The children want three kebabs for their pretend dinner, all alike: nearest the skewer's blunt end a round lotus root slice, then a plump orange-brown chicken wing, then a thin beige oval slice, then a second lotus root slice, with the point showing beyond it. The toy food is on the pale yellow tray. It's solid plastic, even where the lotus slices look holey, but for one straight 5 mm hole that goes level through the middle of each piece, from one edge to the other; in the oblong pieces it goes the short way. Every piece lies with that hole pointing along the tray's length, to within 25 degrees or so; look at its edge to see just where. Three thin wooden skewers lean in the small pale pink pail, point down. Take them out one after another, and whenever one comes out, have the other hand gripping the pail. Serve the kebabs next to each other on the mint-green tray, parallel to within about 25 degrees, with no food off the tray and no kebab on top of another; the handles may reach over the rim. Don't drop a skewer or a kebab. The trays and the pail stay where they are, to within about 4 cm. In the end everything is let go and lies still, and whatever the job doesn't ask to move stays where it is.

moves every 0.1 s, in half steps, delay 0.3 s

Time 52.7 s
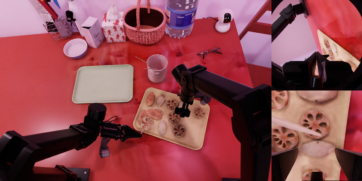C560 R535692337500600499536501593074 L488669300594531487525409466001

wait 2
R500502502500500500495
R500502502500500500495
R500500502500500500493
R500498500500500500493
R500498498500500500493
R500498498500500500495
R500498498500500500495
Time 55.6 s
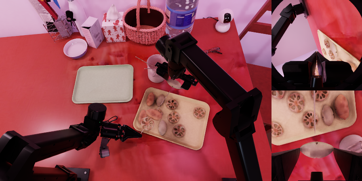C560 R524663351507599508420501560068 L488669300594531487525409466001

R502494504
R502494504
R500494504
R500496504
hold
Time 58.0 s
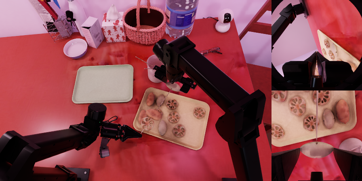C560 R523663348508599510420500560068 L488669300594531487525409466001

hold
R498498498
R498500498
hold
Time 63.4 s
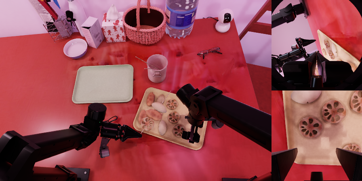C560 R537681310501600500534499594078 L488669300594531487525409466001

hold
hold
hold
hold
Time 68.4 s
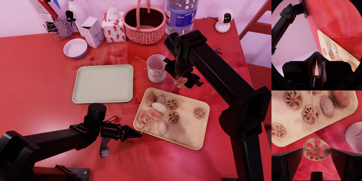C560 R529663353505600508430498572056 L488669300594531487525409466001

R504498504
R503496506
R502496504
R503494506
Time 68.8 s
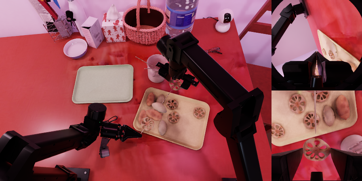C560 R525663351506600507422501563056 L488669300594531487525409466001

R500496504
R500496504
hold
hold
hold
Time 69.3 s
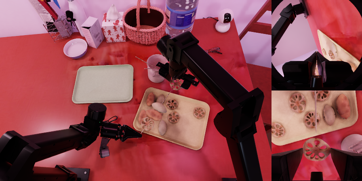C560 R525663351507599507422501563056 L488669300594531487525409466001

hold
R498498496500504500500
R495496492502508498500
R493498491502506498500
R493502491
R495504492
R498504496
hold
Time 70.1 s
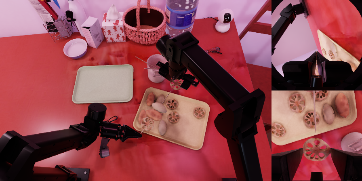C560 R525662350508599509424500565056 L488669300594531487525409466001

hold
R500502496
R500504496
R498502496
R496502496
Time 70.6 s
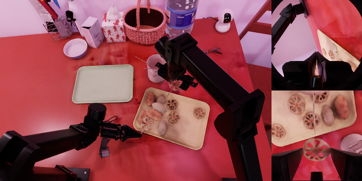C560 R524662350508599509424500565056 L488669300594531487525409466001

R498500496
R498500496
R498500496
R498502496
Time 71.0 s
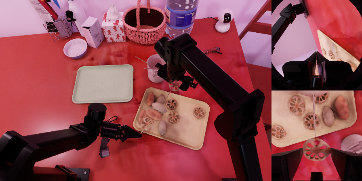C560 R524662349508599509424501565056 L488669300594531487525409466001

R498502496
R498500496
R498500496
R497500494
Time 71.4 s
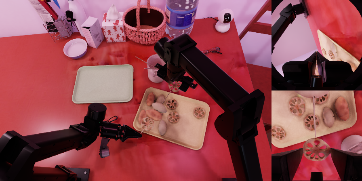C560 R524663349508599509424501565056 L488669300594531487525409466001

R495500494
R495500492
R493502491
R491502489
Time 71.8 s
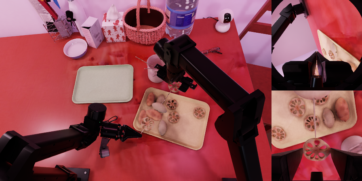C560 R523663348508599509424501565056 L488669300594531487525409466001

R493502493
R498500496
hold
hold
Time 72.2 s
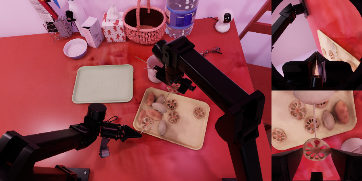C560 R522663347508599509424501565056 L488669300594531487525409466001

R482504476
R464508453
R451508444
R453508446
R473504470
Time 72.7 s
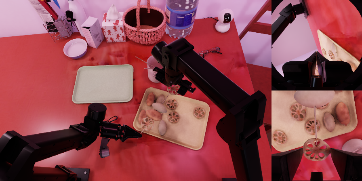C560 R521663344509599509425501566056 L488669300594531487525409467001

R491500491
hold
hold
hold
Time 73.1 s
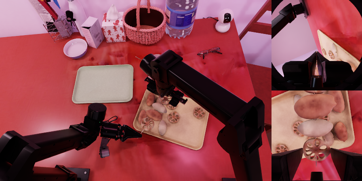C560 R513664335508599509424501565056 L488669300594531487525409467001

hold
R500500500498500500532
R500500500498500500532
R500500500498500500521
hold
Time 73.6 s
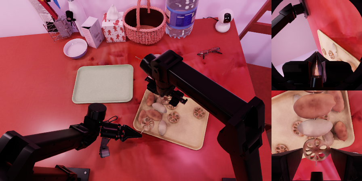C560 R513664335508599509424500565061 L488669300594531487525409466001

hold
R498504498
hold
R500476500
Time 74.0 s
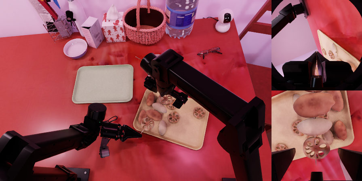C560 R513664336508599509424500565087 L488669300594531487525409466001

R500452500502498500500
R509456515516480501500
R517472531528462500500
R518484549540450500500 L474500522501490508499
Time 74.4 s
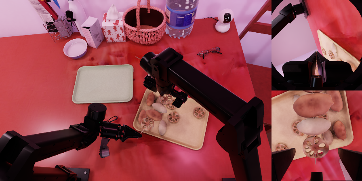C560 R513661336508599509424500565087 L488669300594531487525409466001

R517490557546446502500 L448502545501478514499
R513492559546446502500 L423508565500466524499
R511488561548444502500 L412514572499462530499
R509490561548444502500 L406514576497460532499
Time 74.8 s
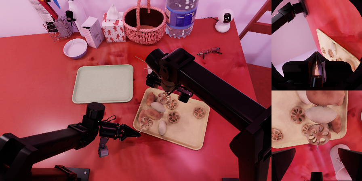C560 R516658340503597525412491546087 L485668303594533490528410467001

R507492560549444504500 L404514575497460532499
R501498558549442504500 L404512575497460532499
R499500558549442504500 L404510575497460532499
R495508557549442506500 L402510577499458530499
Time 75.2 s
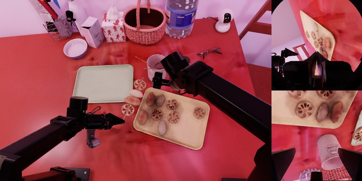C560 R521659349490587547402483511087 L469670318586549514551417477001

R495514555551442506500 L402510577499458530499
R492522551551440506500 L402510577497458530499
R490530549551440504500 L401510579497458530499
R484538552549442504500 L413522562496464524499
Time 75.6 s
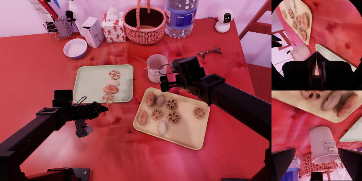C560 R523664358469573561405482473087 L451671333568564535570429493001

R478542552549444504500 L428532547496472520499
R470536545534462503500 L450544524495484510499
R461524542522480504500 L465548511496492504499
R468502527514492503500 L478546502496498500499
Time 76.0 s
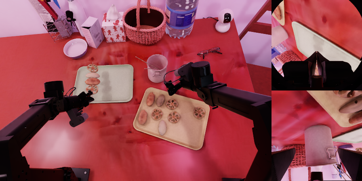C560 R523675367446556562421491439087 L434675346546575548581442513001

R483494508508494503500 L484540499496500500499
R492488503506496503500 L492528501
R494488505506498503500 L496522500
R494490503 L498512500
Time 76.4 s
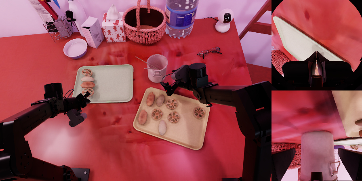C560 R518681373438550561429498430087 L427684348541578547582446520001

R494492501 L500504500
R494496499 L502500500
R496498498
hold
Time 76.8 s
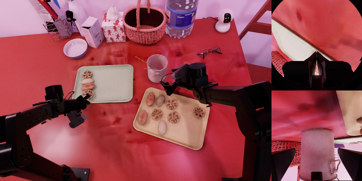C560 R518680374438548562429499430087 L426688348541578547582446520001

hold
hold
hold
hold
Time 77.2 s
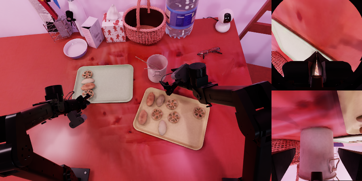C560 R518680373437547562430499429087 L426688348541578547582446519001

hold
R489504509 L500500500500500500523
R480508520 L500500498500500500523
R480506522 L490482497498500500516
R486504519 L478464496
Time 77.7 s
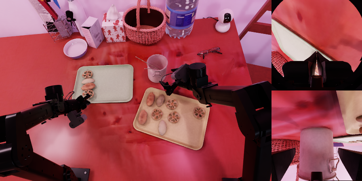C560 R517680374437547562430499429087 L427688348541578547582445519004

R491502515 L502446502493496485500
R495502514 L534442503487494467500
R493502515 L571436508482490449500
R491502515 L589432512477486442500
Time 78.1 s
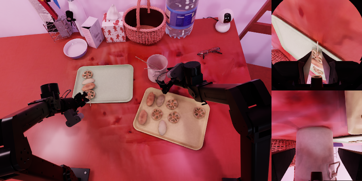C560 R513681377436546561431498428087 L424683349542577547581445519023

R497502510 L598430516472486438500
R500502504 L596430516470486438500
L596434516465490439500
R502502502 L596434520461494441500
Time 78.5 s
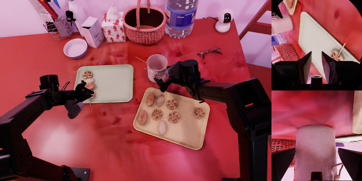C560 R511681379436546561430498428087 L436670352561566544560426529023

L596438520457500446500
R502502502 L594440518453504448500
R502500504 L592446516450510452500
L590448516450512454500
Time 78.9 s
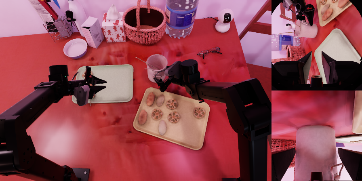C560 R511681379436547561430498428087 L454658356580548535529417548023

L596456514452514458500
L604460515454512460500
L590476514470508475500
L571488512485502487500
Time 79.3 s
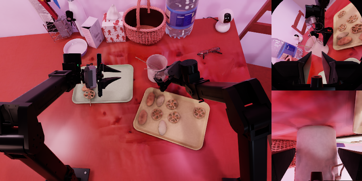C560 R511681379437547562430499429087 L472648360594529518509428569023

L539496509493500495500
L515500509
L501502508
L499502508
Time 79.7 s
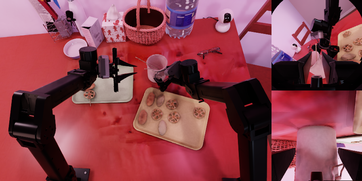C560 R511681379437547562430499429087 L488645361598517507504440580023

L501502506
L501502506
L499502506
L500502504
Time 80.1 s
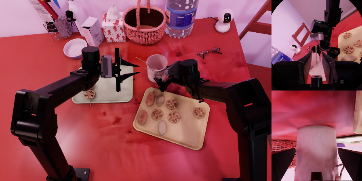C560 R511681379437547562430499429087 L489645361598516507504440580023

hold
hold
hold
hold
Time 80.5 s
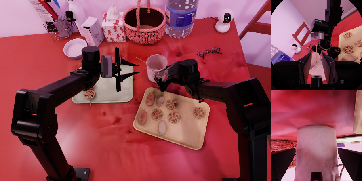C560 R511681379437547562430499429087 L489645362598517508504440580023

R500500500500500500495 L514502501498498500500
R500500500500500500495 L528504502
R500500500500500500493 L534506503500496500500
R500500500500500500493 L534506501
R500500500500500500495 L528504504
R500500500500500500495 L526506502
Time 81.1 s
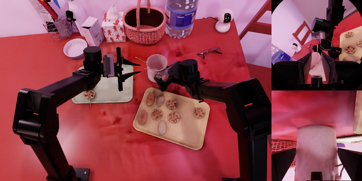C560 R511681379437547562430499429084 L492646363598517510502441581023

R500500500500500500506 L516502501
L506500499
hold
hold
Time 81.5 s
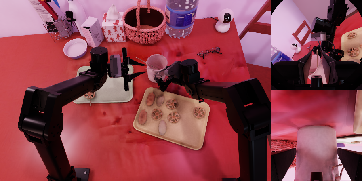C560 R511681379437547562430499429084 L497647363598517511502441580023

L500500500500500500477
L500500500500500500476
L500500500500500500489
hold
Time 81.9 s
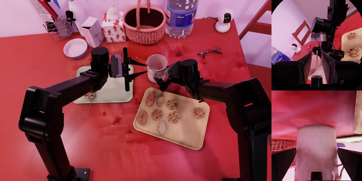C560 R511681379437547562430499429084 L497647363598517511501441580018

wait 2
L495484488
L490466475
L482448459
L478442454
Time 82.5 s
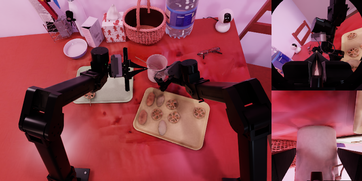C560 R512681379437547562430499429084 L497647363598517511501441581001

L473432444
L468422435
L466416429
L467418427494504503499
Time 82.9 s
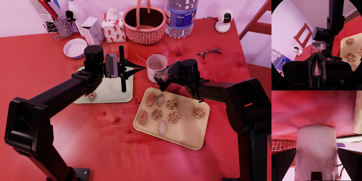C560 R512681379437547562430499429084 L494636356598517511501440580001

L472436438494504503499
L477446448494504501499
L487472469
L496490482
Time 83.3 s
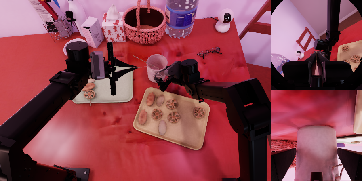C560 R512681379437547562430499429084 L488619344598517511501439579001

L499500492
L499500494
L499500494
L499500494
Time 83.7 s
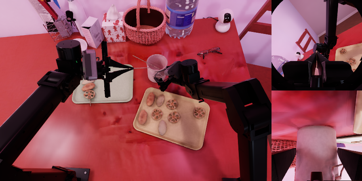C560 R512681379437547562430499429084 L486614340598517511502441580001

L499500494
L500498496
hold
hold
hold
